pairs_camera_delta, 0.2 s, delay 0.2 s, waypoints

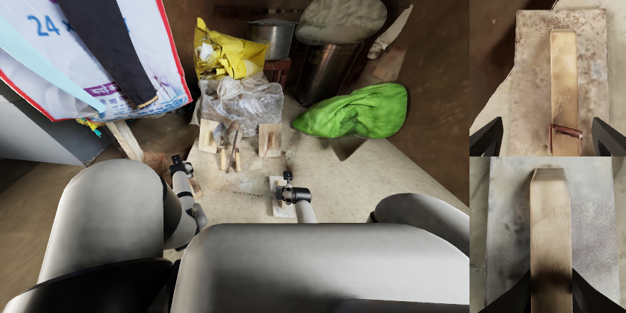R 262 198 767, 4 20 98, 100 7 -5, 24. L -307 115 818, -28 24 93, 88 -32 35, 64. Base. Camera 752, 0 -70 -72

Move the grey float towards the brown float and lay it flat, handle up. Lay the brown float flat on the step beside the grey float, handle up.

R: position x=+0 y=+1 z=+0 rotation rx=-0.5 ry=+0.2 rz=+0.1 grip=-24 | L: position x=+1 y=+14 z=+20 rotation rx=+0.3 ry=+0.1 rz=-0.3 grip=+1 | base forward=-1 left=+0 turn_left=+0.0
